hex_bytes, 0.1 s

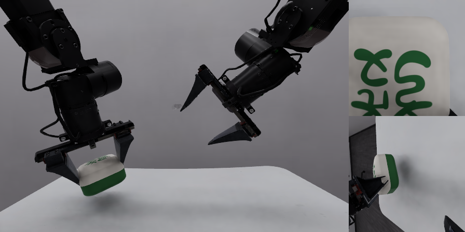R 50 30 371, -74 61 29, 63 77 -3, 87. L -151 124 366, 9 92 38, 84 -28 47, 78. Camera 203, 0 3 100, 100 1 0

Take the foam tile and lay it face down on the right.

80380F7F286F80686F0007CC8937BB7297A27C82D7
